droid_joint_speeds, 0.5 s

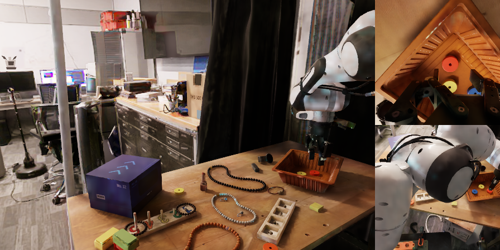R joints -34 38 -20 -89 16 124 -113, 449 -535 63, 0 0 -100, -80 59 0, 54. Camera 128 478 466, 70 -67 -25, -69 -72 -3

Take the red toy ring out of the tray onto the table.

[-0.01, 0.06, 0.01, 0.00, 0.02, 0.06, -0.02, 0.34]
